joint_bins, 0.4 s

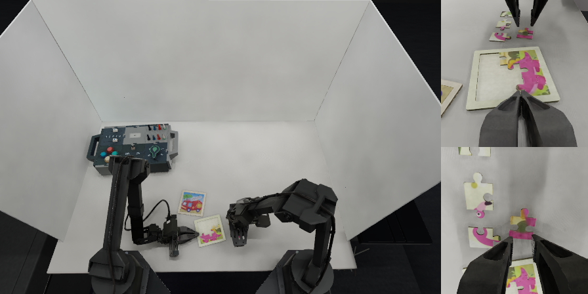R joints 50 18 48 -2 26 139, 166 -83 33, -1 -1 -100, -100 -6 1, 18. L joints -10 57 62 66 -79 27, 161 70 13, 12 -92 -36, -99 -13 0, 0. Camera -109 -4 1018, 56 -2 -83, -2 -100 2

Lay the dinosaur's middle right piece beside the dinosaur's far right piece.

141 142 99 129 143 123 68 128 128 128 128 128 128 0
